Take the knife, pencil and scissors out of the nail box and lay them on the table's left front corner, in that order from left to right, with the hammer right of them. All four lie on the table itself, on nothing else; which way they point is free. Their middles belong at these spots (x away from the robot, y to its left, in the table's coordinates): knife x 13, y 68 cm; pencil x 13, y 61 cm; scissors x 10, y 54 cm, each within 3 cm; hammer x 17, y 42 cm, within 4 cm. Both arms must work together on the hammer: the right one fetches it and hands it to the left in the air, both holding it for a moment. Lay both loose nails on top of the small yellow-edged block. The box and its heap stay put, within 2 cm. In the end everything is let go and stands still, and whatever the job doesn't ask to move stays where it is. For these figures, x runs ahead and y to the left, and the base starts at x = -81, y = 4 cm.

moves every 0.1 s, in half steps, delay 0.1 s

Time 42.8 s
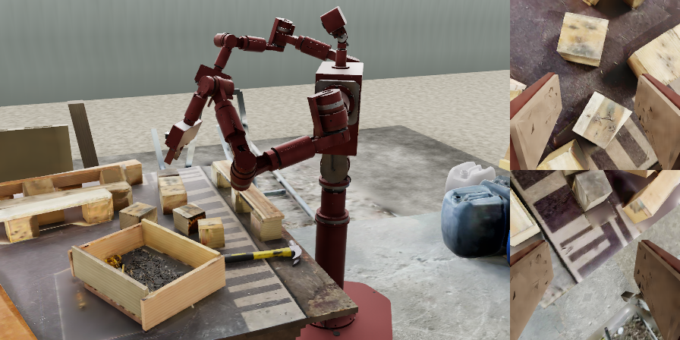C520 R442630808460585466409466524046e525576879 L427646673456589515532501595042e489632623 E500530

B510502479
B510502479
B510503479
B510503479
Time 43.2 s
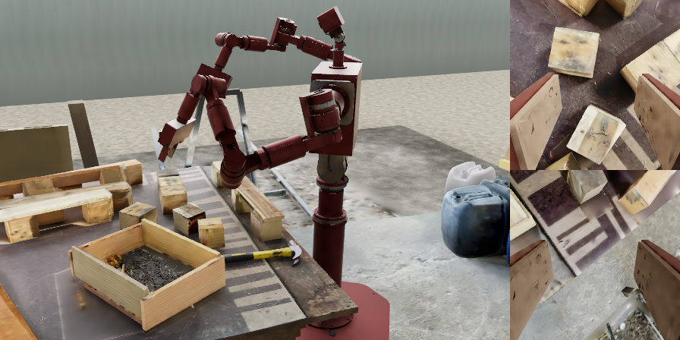C520 R442630814458585468410466528046e528576881 L421646679457589516536501593042e481632626 E500530

B510503479
B510502479
B510502479
B510502479
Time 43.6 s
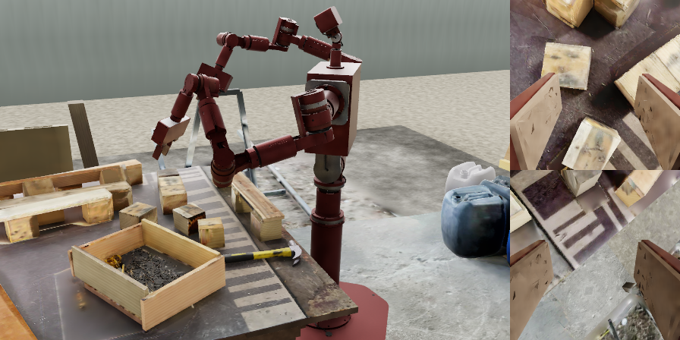C520 R441630819457585470411466531046e530576882 L415646685457589518540501592042e473632630 E500530

B510502479
B510502479
B510502479
B510502479
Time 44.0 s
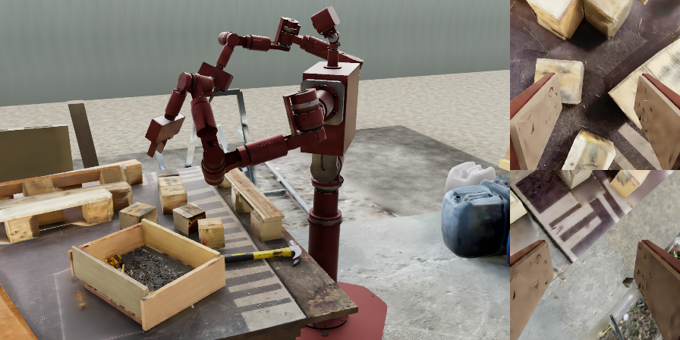C520 R442630824456585471413466535046e533576884 L410646692458589520543501590042e466632634 E500530

B510502479
B510502479
B510503479
B510503479
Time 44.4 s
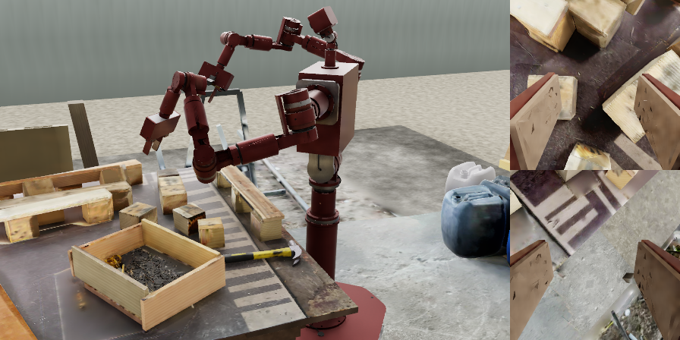C520 R442630829455585473414466538046e535576886 L405646699459589521547501588042e458632638 E500530

B510503479
B510502479
B510502479
B510502479
